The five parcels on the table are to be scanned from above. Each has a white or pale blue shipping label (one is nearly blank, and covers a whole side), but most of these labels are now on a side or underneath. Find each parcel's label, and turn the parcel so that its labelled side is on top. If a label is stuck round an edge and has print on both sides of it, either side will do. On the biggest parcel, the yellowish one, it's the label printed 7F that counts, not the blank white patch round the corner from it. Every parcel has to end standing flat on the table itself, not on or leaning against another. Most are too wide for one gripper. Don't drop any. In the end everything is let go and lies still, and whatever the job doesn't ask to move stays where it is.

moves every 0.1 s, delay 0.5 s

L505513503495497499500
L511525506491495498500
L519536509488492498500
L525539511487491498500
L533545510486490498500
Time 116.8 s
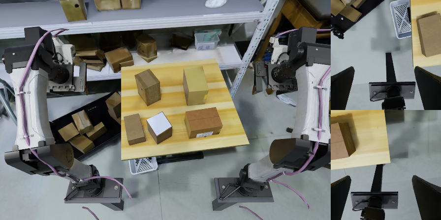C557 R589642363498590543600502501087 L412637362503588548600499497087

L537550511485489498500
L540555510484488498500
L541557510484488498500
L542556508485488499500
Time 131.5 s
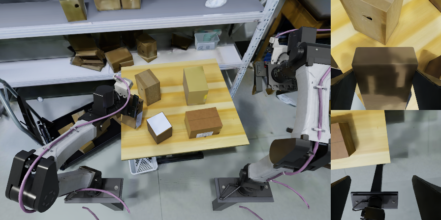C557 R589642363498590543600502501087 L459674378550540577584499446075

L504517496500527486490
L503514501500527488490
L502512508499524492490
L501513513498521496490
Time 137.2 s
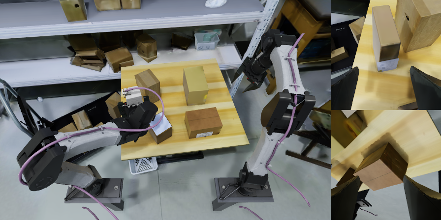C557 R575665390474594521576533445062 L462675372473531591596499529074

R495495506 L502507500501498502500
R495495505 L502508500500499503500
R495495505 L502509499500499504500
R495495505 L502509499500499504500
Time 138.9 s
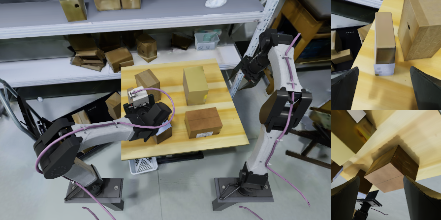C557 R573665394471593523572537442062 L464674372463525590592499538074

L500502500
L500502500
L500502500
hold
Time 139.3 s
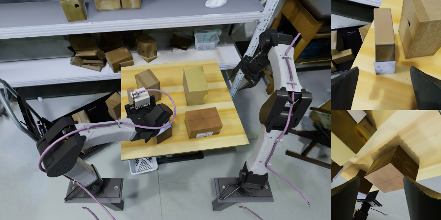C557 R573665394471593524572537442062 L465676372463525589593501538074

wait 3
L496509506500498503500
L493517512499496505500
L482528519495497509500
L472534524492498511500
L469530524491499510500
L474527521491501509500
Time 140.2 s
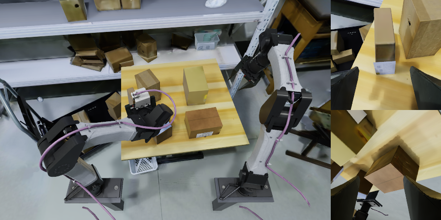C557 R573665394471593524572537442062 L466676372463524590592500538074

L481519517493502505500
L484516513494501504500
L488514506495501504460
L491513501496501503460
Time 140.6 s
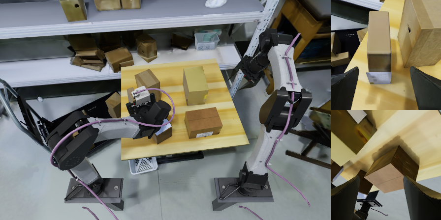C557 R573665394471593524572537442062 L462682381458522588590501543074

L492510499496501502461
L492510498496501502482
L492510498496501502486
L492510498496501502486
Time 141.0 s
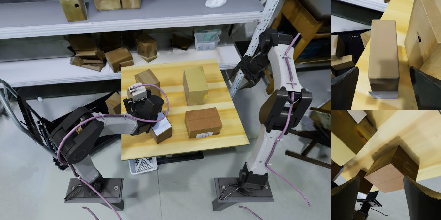C557 R573665394471593524572537442062 L458684386457523587590503544065

L492509499496501502486
L493508499497501501490
L496497501498501500490
L499486504500501498490
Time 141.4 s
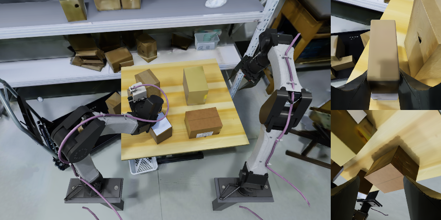C557 R573665394471593524572537442062 L459684386457523588590503543032

L500482504
L501479504
L501477504501501497490
L501476503502501496490
L501479503502501496490
L500483503502500496490
L500486503502500496490
L500486503502500496490
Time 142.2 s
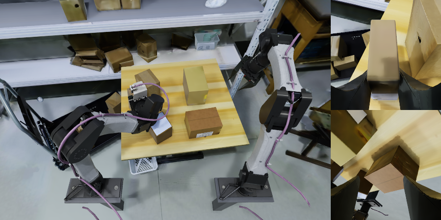C557 R573665394471593524572537442062 L459683386457524587590506543032

L500486503502500496490
L499486504502500496490
L499487504503500496490
L500487503503500496490
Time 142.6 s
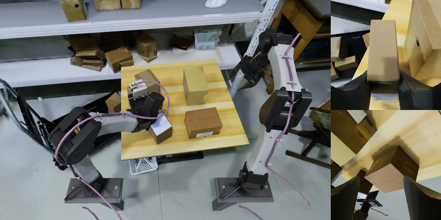C557 R573665394471593524572537442062 L459681387457524587590506543032

L500487503502501496490
L499487503502500496490
L499487503502500496490
L499487503502500496490
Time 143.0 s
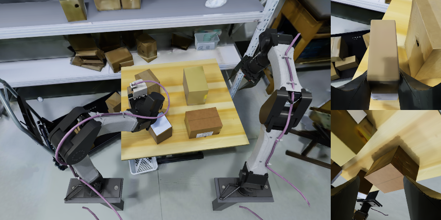C557 R573665394471593524572537442062 L459681387457524587590506543032

L499487503502500496490
L500487503502501496490
L500487503502501496490
L500487503502501496490
L500487503502500496490
L500487503502500496490
L499488503502500497490
L499491502502500497490
L499491502502500498490
L499491502502500497490
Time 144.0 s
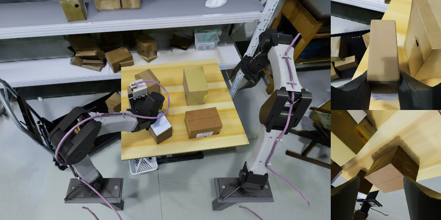C557 R573665394471593524572537442062 L459681387457524587590506543032

L499491502502500497490
L498491502502500497490
L499491502502500497490
L499496497498505493490
L500501492494510489490
L503494491489513486490
L505491491485515485490
L508491491480515484490
L511486491478516482490
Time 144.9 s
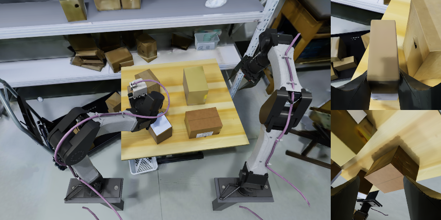C557 R573665394471593524572537442062 L460680387459525588591504541032

L511493490475514484490
L511503489472514487490
L511506488470513488490
L510508488470512489490
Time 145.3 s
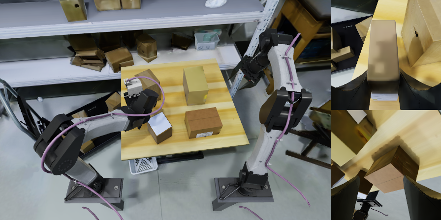C557 R573665394471593524572537442062 L458679382472544586595503530032

L510510487470510490490
L510510487470508490490
L509512487469506490490
L508514486469504490490
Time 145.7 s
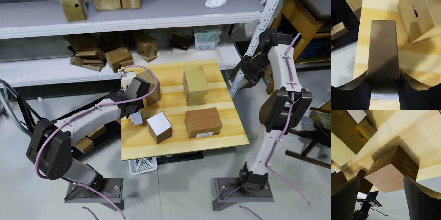C557 R573665394471593524572537442062 L458678379485567573598501520032

L507517485469503490490
L507519485469503490490
L506521485469502490490
L506522484469502490490
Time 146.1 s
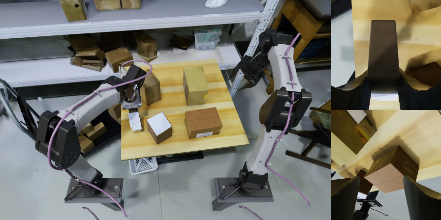C557 R573665394471593524572537442062 L458681374494590543599500513032

L504523484471501492490
L504523486474500493490
L501527488480499494490
L498530488485499496490
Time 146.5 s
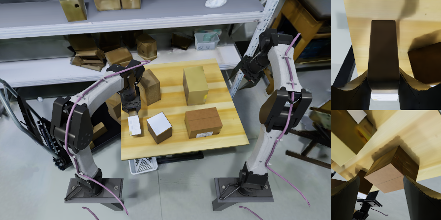C557 R573665394471593524572537442062 L458686370499599515599499513032

L497527490490499498490
L495526489492499500490
L493525489492499501490
L490526489492500503490
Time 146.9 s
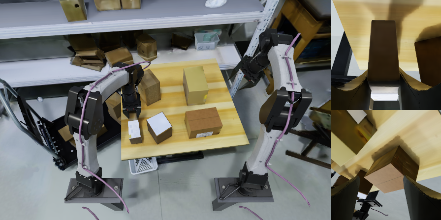C557 R573665394471593524572537442062 L458696365503599483599499513032

L491525489492500503490
L491525488492500504490
L491525489492500504490
L491525489492500504490
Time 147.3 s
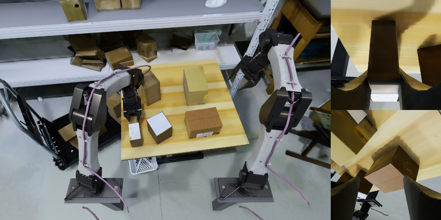C557 R573665394471593524572537442062 L458700365504598479599498513032

L491525488492499504490
L491525488492499504490
L491525488492500504490
L491525488492499504490
R500499500 L495509494496499500504
R500499501 L499494500500499496500
L499494500500499497540
L499495500500499497540
L499495500500499497527
L499495500500499497500
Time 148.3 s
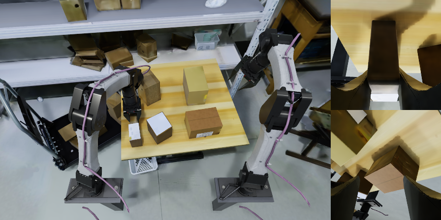C557 R573665394471593524572537442062 L458700365505598479599498513032

L499489503501499497500
L499484506502499497500
L498474509501499497500
R499499499 L496467507499499499500
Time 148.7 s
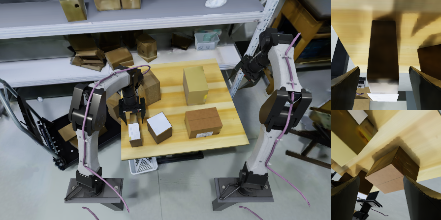C557 R573664395471593524572538442062 L458700365505598479599498512071

R497502503498502504500 L492470506506501498500
R495505507497504507500 L489477503513502498500
R493510512494507510500 L494477503519506497500
R491511514493509512500 L500472505523508497500
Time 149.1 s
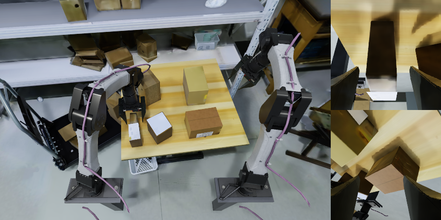C557 R573664395471593524572538442062 L458698366505598480599497512073

R490512518493511513500 L512474513526511497492
R490512519492512515500 L522478516526514497492
R491512521492513516500 L535484521526516496476
R491513522492513516500 L540489525525516495481
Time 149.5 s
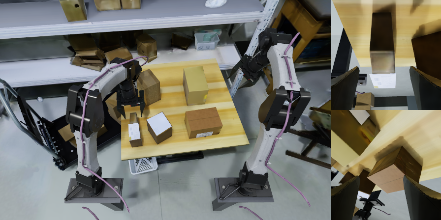C557 R572665396468592523570539440062 L458690368507599489599495511073

R492513522491514516500 L546501528523516496467
R492512523491514517500 L547511529521516498477
R492512523491514517500 L549513531522516499470
R492512523491514517500 L550518532522515500483
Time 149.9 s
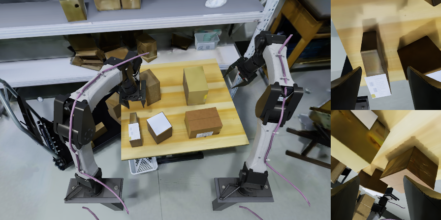C557 R568671403458589518558542430062 L466679379515595526599486494057

R491512523491514517500 L550521531522515500484
R490512524491513518500 L550521531522515500494
R490512524492512517500 L547522530522515500500
R489513524492512516500 L546523529522516499500
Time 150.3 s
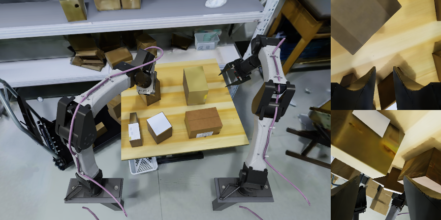C557 R565677411447583516542542420062 L485674394530578555595483472016

R490511520493510514500 L534527524518514499500
R490508518495508512500 L524530520515512500500
R492505513496506509500 L514530514510509500500
R494504510498504507500 L508529511507508500500
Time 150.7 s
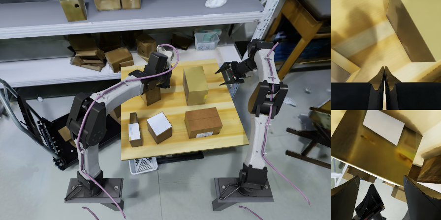C557 R561682418437576516525540412062 L505671409545552573588488454000

R497502507499502505500 L503528504501506502500
R498501505500501503500 L500527499498505504500
R498501502 L497525498497503504500
R498501500 L496523498497503503500
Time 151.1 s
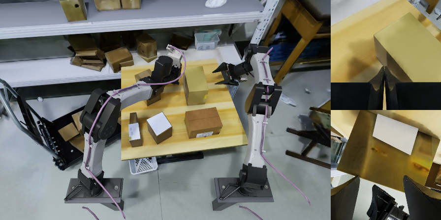C557 R559687423430570517513535407062 L516670420555528579583495444000

R498500499 L496523498496502503500
R498500499 L496523498496502503500
R498500499 L496523498496502503500
R498500499 L496523498496502503500
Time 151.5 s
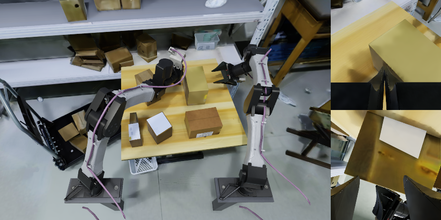C557 R559687426429568519510536407062 L518672421558524578581497441000

R498500499 L495524498496502503500
R498500499 L496523498496502503500
R498500499 L496523498496502503500
R498500499 L496523498496502503500
R498500499 L496523498496502503500
R498500499 L496523498496502503500
R498500499 L495521499497502503500
R498500499 L496516499498501503500
R498500499 L497507500
R498501499
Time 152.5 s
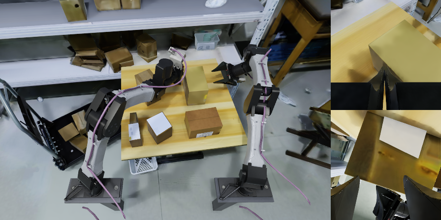C557 R559687426429568519510536407062 L518672421558524578581497441000

R498500499
R498500499
R498500499
R498500499
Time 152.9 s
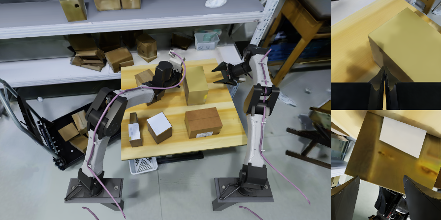C557 R559687426429568519510536407062 L517677420558528576580497440000

R498501499
R498500499
R498500499
R498500499
R493502495498500502500 L498509500
R488503491497500503500 L496518499499500499500
R482508488496500503500 L498530498
R478500491 L502539498498499500500
R474490494503499501500 L515527500499499498500
R472486494503500501500 L526510502501499496500
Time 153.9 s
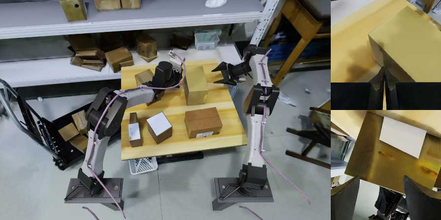C557 R559688426429568519510536407062 L517678420558528576580498440000

R476484495503500500500 L528496502502499496500
R481483494503500500500 L531485501503499495500
R483480494503499502500 L532478496503503494500
R482478493503497503500 L533478491502505493500
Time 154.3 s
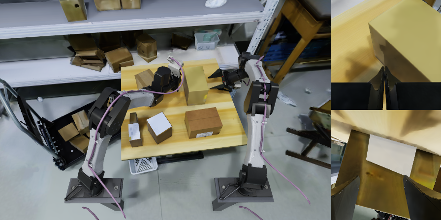C557 R554698423428568515509531405062 L516688420558528576580497440000

R477475492503495505500 L537478485501509493500
R471473490503494506500 L543476479501512492500
R471473490503494507500 L544476478501512492500
R470472490504494507500 L544475477501513491500
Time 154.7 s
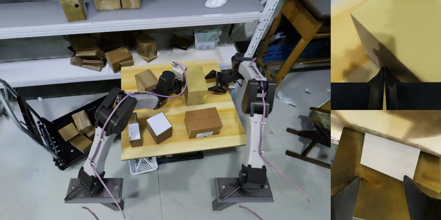C557 R548699422427567515510532406062 L521691420558528576580497440000

R471463492505494507500 L544460477503513490500
R471454494507493507500 L543446477504513489500
R471447494507493507500 L543439477504513489500
R471440495508493507500 L542432476504513489500
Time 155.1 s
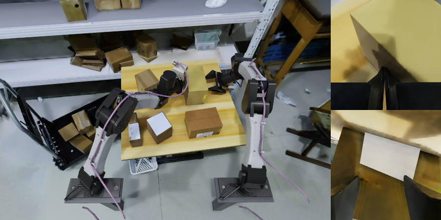C557 R547699422427567515509531405062 L521691420558528576580497440000

R470445494508493508500 L542429475504513489500
R470450494507493508500 L542430474505513488500
R470456493506493508500 L542437474505513488500
R470460494506493508500 L542443474505513489500
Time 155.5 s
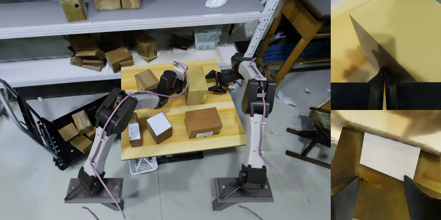C557 R548697422428568515509530405062 L521690421558529576580497440000

R470467493506493508500 L542449474504514489500
R470470492506493508500 L542451473504514489500
R470472491505493508500 L542452473503514489500
R470472491504493508500 L542452473503514490500
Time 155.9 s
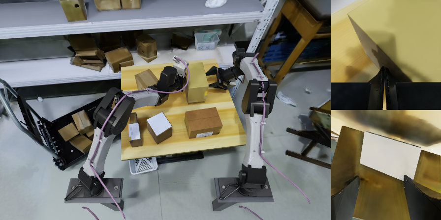C557 R548691423428568515509531405062 L521684421558528577580497441000

R470472491504493508500 L542452473504514489500
R470472491505493508500 L542452473504514489500
R470472492505493508500 L542452473504514489500
R475473489508493509500 L542451474504514490500
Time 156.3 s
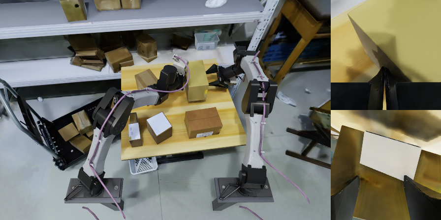C557 R548689423428568516509532406062 L521683421558528577581497441000

R480475486513493510500 L543450475505514490500
R483470486515493511500 L546455477504516492500
R486462486516493512500 L549459479504517492500
R488458488520493513500 L551455481506517492500
R488458488522493514500 L551458482505517493500
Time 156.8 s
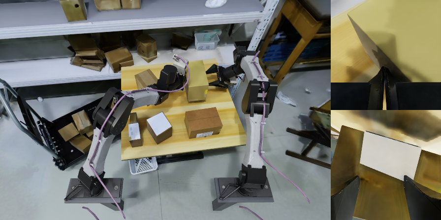C557 R548690423428568516509532406062 L521683421557528577581497441000

R488460486521493514500 L550463483504517494500
R488461485520493514500 L549467483504517495500
R488462484520492513500 L547469484503517495500
R487462483520491513500 L546470484503517495500
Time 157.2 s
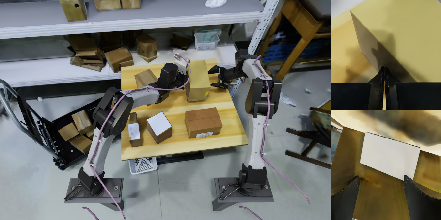C557 R550689424425561526507547412062 L524679421561528575578497438000

R487463483521490512500 L545471484503516494500
R486464482521490511500 L543473484504516494500
R485466481521489510500 L541475485503516495500
R485467480520488509500 L540476485503515495500
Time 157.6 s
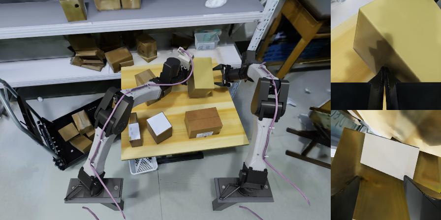C557 R554685426423549540502565424062 L528675423565527571574498433000

R484474480518487508500 L539476485503515495500
R484481480517487507500 L538477485503515495500
R483486481517487506500 L538478485503515495500
R483492481516487506500 L537479485503515494500
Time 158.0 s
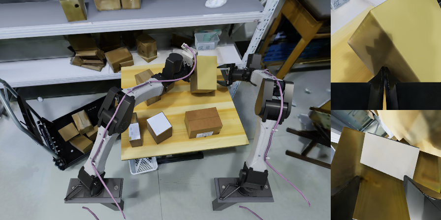C557 R558682428421537550498579438062 L532672424569526567570498429000

R483496481515486505500 L537481483503515494500
R484501481513486504500 L538483480502515495500
R485508482512487503500 L540486478501516496500
R487510484512487502500 L541487477501516496500
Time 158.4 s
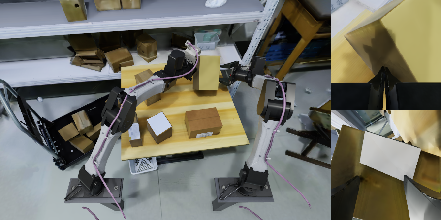C557 R562679430420522556496591459062 L536671426572526564566500425000

R487506488514487501500 L541488476502516495500
R487502491516488499500 L540488475502517495500
R488502492517488498500 L540488474502516495500
R488502493518488497500 L540487473502516495500
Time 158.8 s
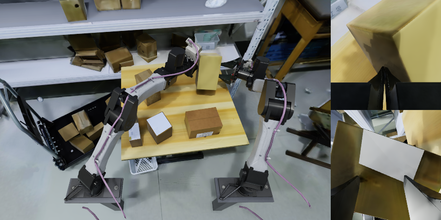C557 R563675430418509557498598482062 L538670429574525562564501423000

R487504493518488496500 L538496470500515496500
R487508494517488495500 L536507467499515497500
R486513494515490495500 L535512467499514496500
R486517495513491496500 L534516466499514496500
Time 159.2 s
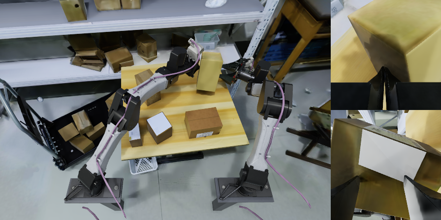C557 R565676430416498554500600503062 L540672431577525559561502421000

R485523496507493498500 L533522466498514497500
R486527498502495499500 L533525466497514497500
R491524500500498500500 L527522474498511498500
R495519501501500500500 L520519481499508498500
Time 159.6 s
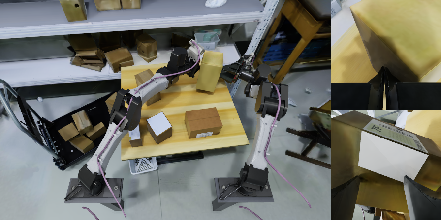C557 R566678429412491546505596527062 L541674432578524559560503420000

R495510501 L521509481499508498500
R494506501 L521507480498508498500
R494505501 L521507479498508498500
R494504501 L521507479498508499500
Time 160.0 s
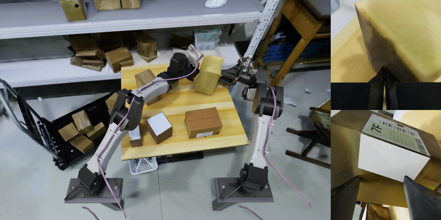C557 R566686428409491541505594533062 L541682431578524558559503419000

R494505501 L521507479497508499500
R494504501 L521507479497508499500
R494504501 L521506479497508499500
R494504500 L521507479497508499500
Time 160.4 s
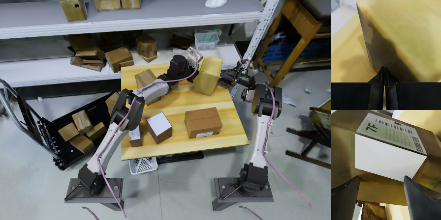C557 R566688428409491541506594533062 L541682432578522558559504419000

R494504501 L521507479497508499500
R494504501 L521507479497508499500
R494504501 L521506479497508499500
R494504501 L521507479497508499500
R494504500 L520506480497508499500
R495504501 L520506480498508499500
R495504501 L520506480498508499500
R495503501 L520506480497508499500
R495503500 L520506480497508499500
R495503500 L520506480497508499500
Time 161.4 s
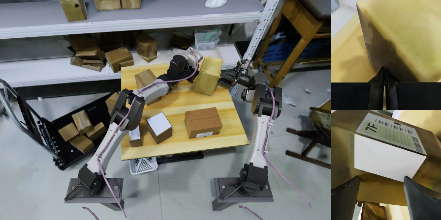C557 R566688428409491541506594534062 L541682432578522558559504419000

R494503500 L520506480498507499500
R495503500 L520506480498508499500
R495502500 L520506481498507499500
R495502501 L520506481498507499500
R495503501 L519506481498507499500
R494502500 L520505481498507499500
R495502500 L520505481498507499500
R502493501501502501500 L510487492500504498500
R510484502501504501500 L501470503503500497500
R515485502501505501500 L495474506502499498500
R518487502501505501500 L488477509503498498500
R522490501501504501500 L482475510503498497500
R526494499500504501500 L477473511503498497500
R528479497500505500500 L470466507500498497500
